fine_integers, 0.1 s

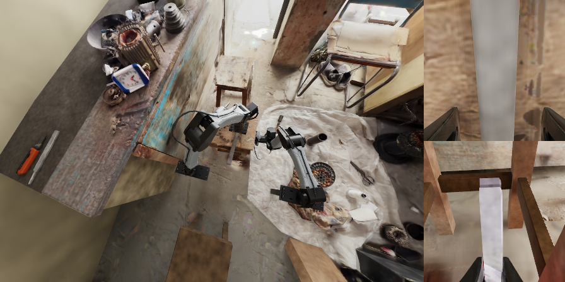R 360 -2 -228, 2 95 -30, 100 -2 0, 14. L 302 86 18, 1 0 -100, -6 -100 0, 56. Camera -15 85 804, 26 18 -95, 24 -96 -12
36048,-162,-22830,-14439,-14178,-10669,1375,30220,8620,1793,-31392,940,-143,5585

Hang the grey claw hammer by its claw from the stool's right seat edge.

35408,-10,-25489,-14478,-14335,-10327,0,29982,8930,1182,-31376,801,-159,1286
